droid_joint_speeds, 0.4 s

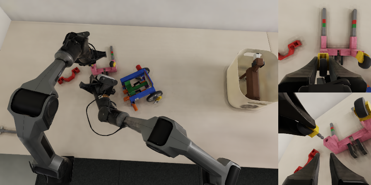R joints 65 145 -102 72 -38 -7, 376 219 71, 84 43 -34, 12 -74 -66, 16. L joints -14 113 -86 7 55 -26, 432 238 118, 25 7 -97, 23 -97 -1, 19. Camera -3 0 878, 37 2 -93, 6 -100 0

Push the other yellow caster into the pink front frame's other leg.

[0.00, 0.00, 0.00, 0.00, 0.00, 0.00, 0.84, 0.00, 0.02, -0.04, -0.02, 0.04, 0.02, 1.00]
